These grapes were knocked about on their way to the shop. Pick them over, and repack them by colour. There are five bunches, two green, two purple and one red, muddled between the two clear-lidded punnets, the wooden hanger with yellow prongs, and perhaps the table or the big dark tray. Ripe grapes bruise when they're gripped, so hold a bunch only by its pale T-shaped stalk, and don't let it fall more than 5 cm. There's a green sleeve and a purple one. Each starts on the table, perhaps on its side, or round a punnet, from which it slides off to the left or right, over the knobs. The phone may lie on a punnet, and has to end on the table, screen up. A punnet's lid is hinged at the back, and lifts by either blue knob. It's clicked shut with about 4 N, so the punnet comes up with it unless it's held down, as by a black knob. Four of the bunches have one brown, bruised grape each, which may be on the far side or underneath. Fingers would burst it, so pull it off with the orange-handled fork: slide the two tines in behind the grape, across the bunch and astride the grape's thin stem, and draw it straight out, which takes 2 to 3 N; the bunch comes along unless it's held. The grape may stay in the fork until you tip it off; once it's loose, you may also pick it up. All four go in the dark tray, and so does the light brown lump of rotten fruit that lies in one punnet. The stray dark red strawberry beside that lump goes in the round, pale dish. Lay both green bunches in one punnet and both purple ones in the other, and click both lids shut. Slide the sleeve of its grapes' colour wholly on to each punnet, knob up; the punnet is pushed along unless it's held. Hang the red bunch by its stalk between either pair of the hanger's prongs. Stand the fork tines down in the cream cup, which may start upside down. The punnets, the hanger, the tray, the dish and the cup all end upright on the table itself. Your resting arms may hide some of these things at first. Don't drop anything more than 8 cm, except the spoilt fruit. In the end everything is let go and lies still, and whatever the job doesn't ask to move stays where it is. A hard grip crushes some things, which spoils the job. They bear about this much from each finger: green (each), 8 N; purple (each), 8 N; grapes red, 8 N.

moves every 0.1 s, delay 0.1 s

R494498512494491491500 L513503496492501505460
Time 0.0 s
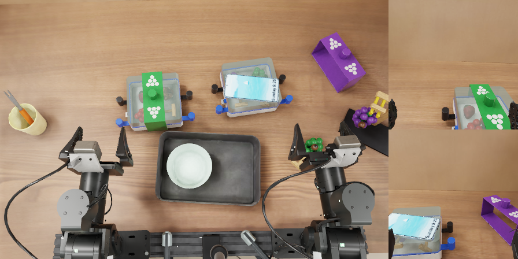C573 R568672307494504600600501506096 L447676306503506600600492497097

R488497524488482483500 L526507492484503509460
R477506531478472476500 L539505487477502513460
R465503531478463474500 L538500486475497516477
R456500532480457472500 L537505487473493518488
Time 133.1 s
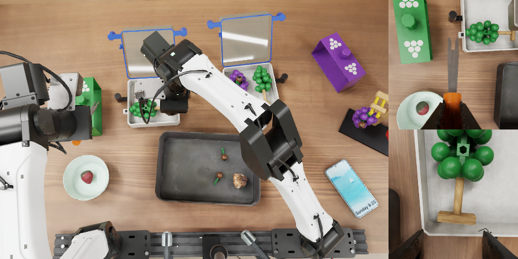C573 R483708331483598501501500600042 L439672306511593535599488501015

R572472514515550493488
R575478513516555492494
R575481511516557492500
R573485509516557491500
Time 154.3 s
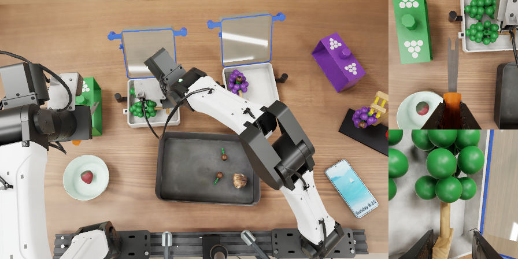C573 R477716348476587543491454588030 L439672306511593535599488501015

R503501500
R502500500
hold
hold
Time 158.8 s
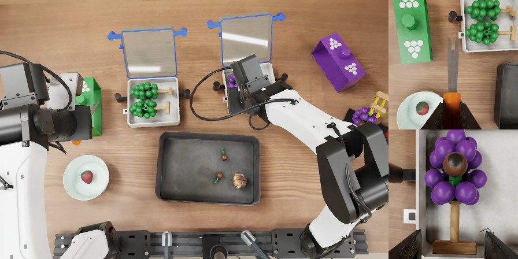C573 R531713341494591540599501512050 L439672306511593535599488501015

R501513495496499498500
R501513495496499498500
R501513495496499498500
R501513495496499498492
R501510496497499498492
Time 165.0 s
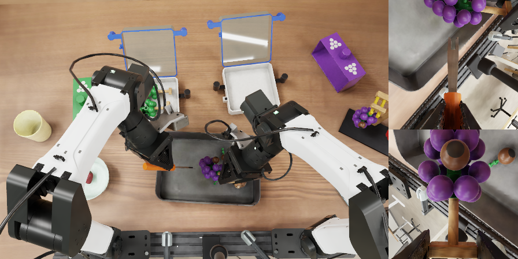C573 R516699280446573459577563511036 L483685283544578456566439456015

R491499495494498506500 L502497501
R492500495494498505500
R492500495494499505500
R494499496496499505500
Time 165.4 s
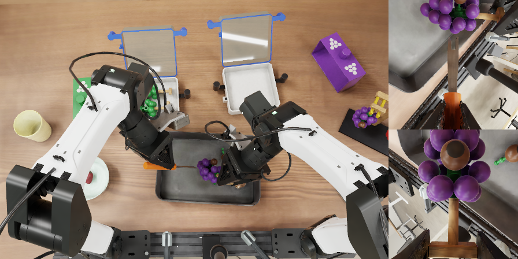C573 R515699279445571456576565509036 L483684283545578456565438456015

R495498498497499504500
R497499499
hold
hold
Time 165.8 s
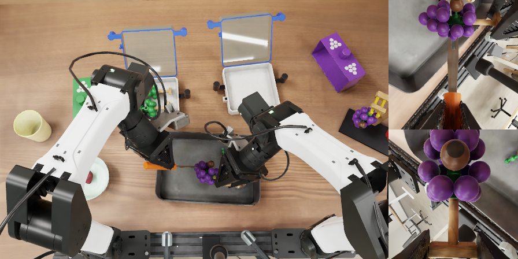C573 R513699278443568454573568508036 L483684283545578456564438456015

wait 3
L504503500501501500490
L507506500
L509508500502502501490
L506507499
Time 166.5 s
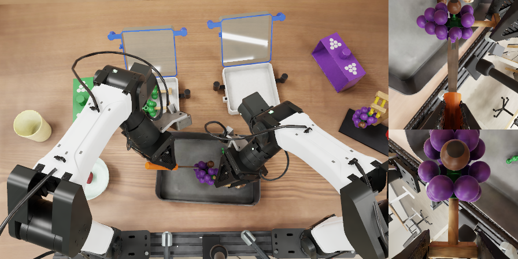C573 R513699278443567454573568508036 L485685283544579457563438452015

L505507498
L505508499499500502490
L506510498
L506511498499500503490
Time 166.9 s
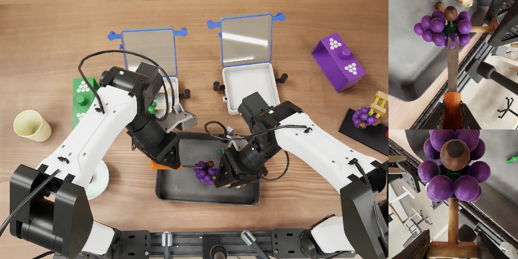C573 R513698278442567454573568508036 L487685284543579458562439450015

L504510498498500503490
L501509497497499503490
L499509498497499503490
L498508498497498503490
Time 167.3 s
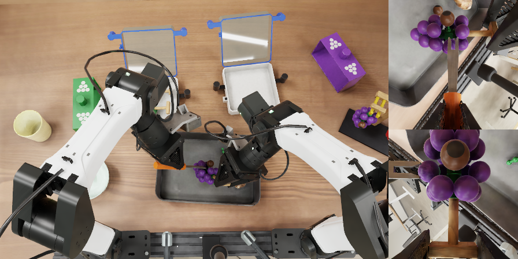C573 R513698279442567454573568508036 L489686284543580458561440449015

L498508498497499503490
L499508498498499503490
L498507498498499502490
L498505497
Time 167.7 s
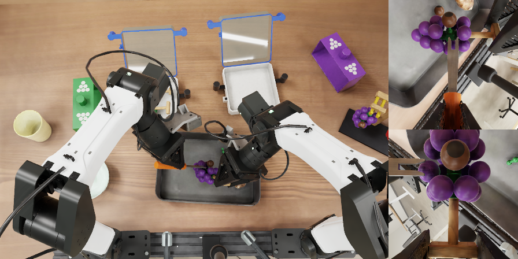C573 R513698279442567454573568508036 L489687284543580457562440450015

L498503498
L498502499
hold
hold
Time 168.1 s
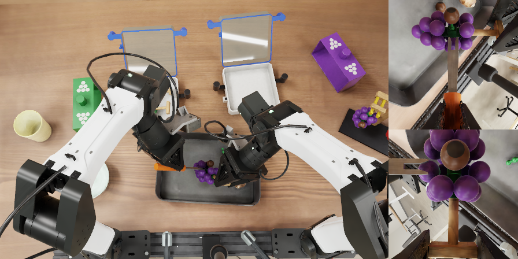C573 R513698279443568454573568509036 L488688283542580456563440451015

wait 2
L503499506502500500490
L507499511504501500490
L511503508502500499490
L515506504500500498490
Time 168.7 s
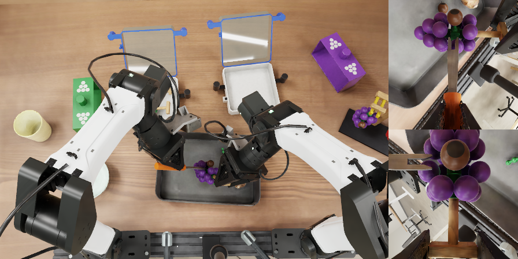C573 R513698279443568454573568509036 L489690284541580457563441450015

L516507500
L515508498497499499490
L514508497497499499490
L515508498497499499490
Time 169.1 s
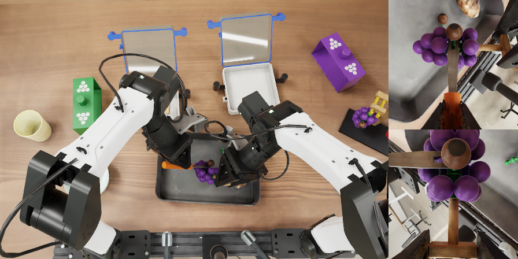C573 R513699279443568454573567509036 L493693285541580457563441450015

L508505499499499500490
L502502499499500501490
R501500501495506503500
R502501502490512505500
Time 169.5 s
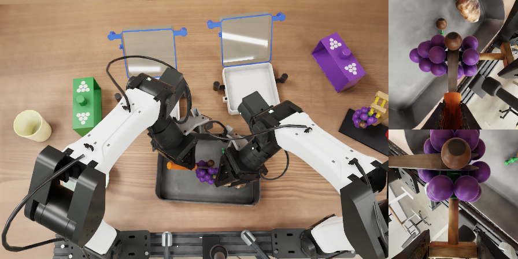C573 R513699279443568454573567508036 L495694285541580457563441450015

R501500499487514508500
R500500495485514510500
R500500494485513510500
R500499494485513510500
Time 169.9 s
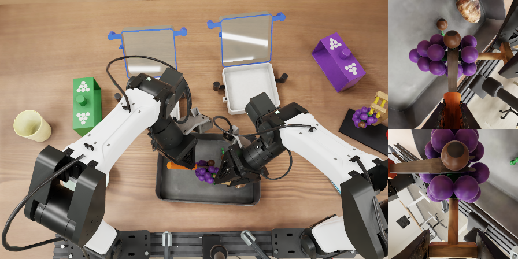C573 R513698280432558456568573492036 L495694285541580457563441450015

R499499493485512510500
R498499492484512510500
R498496492485512511500
R498493492485512512500
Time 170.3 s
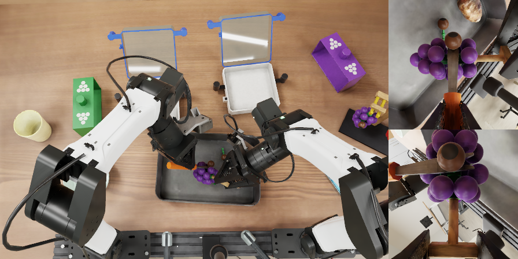C573 R512699279422547459559578478036 L495695285540581457564441450015

R498491492485512512500 L501498500
R498490492485512512500 L502498501
R497492491488508509500 L502498501
R497493491491503505500 L502498501
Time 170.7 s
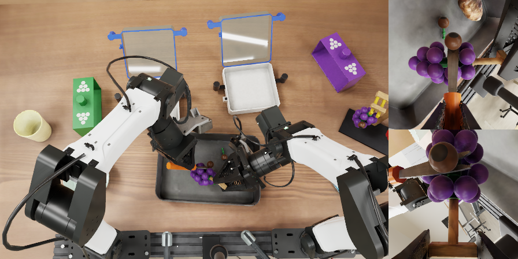C573 R511699278414535463548580465036 L495695285540581456564441450015

R498494492494500503500 L502498501
R500495494497500503500 L502499501
R500496495498500502500 L502497505
R500497495 L503495508
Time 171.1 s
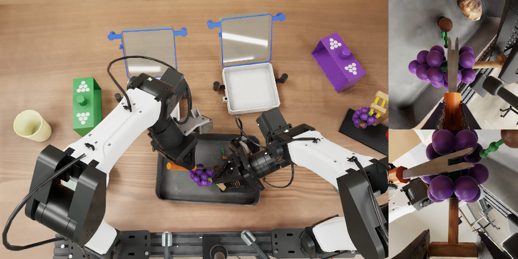C573 R511698278413533463547580462036 L495694285540580456563441450015

R500497495 L500493508
R501497495 L496493505
R501498496 L494493504
R501499496 L493493504
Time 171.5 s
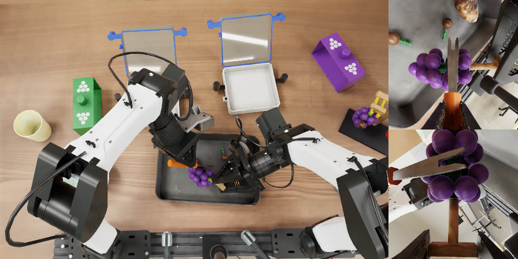C573 R510698278413532462546579460036 L495692285540580455563441450015

R501499497 L492492505
R501500497 L491492505503499499490
L493492505503500499490
L494493505504500499490
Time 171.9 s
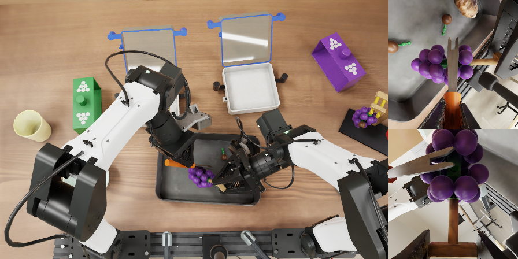C573 R511697277413531462546579460036 L494691285540579454564440452015

L495495505504500498490
L495496505504500499490
L496496504504500499490
L496496504504500499490
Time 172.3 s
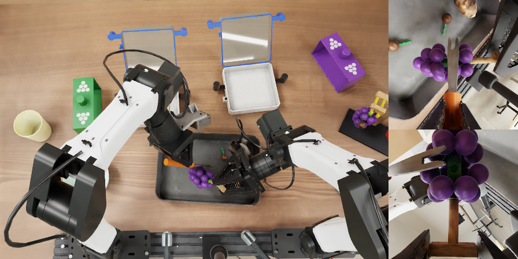C573 R511697277413531462546579460036 L493690286540579454563440451015

L496496504503500499490
L497496503503500499490
L499497501
L499498500
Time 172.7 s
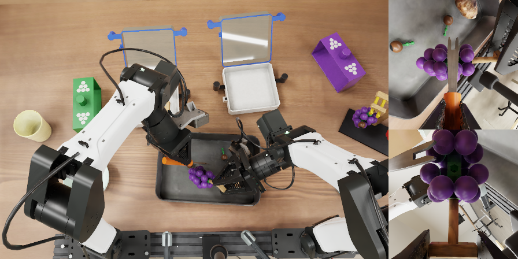C573 R511697277413531462546579460036 L493690287541580456563440450015

hold
hold
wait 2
L489491499
L479482498501500501490
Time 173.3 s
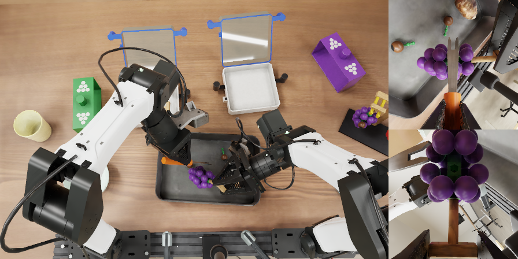C573 R511697277413531462546579460036 L492689286541580456563440450015

L473475499
L474473501504501499490
L485485501503502499490
L496496501501502499490
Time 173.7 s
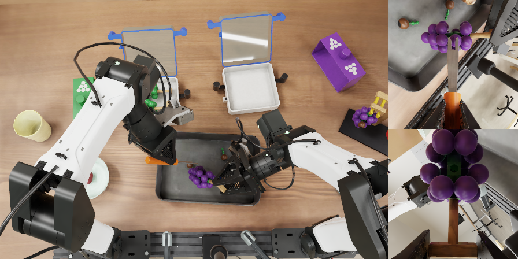C573 R511697277413531462546579460036 L483681286541581458564441451015

L502502499
L502502499
R508491517506496499500 L502502499
R515482534513492497500 L501502499
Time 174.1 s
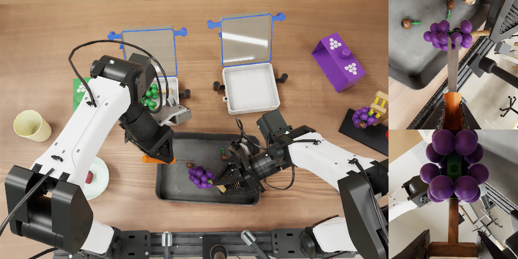C573 R512696275414531459549575455036 L483681286541581458564441450015

R520474561532483499500 L501502499
R525472573546474500500 L502502499
R531480573553467499500 L501502499
R535489571556464497500
